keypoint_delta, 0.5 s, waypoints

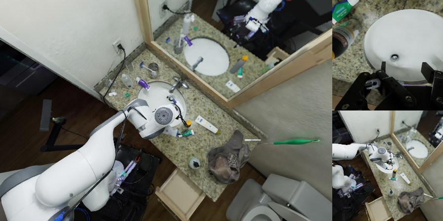R 8 820 173, 5 97 24, -96 -1 26, 70. Camera 1001, 0 97 23, 100 0 0

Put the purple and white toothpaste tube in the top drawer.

R386520664481481584480503467
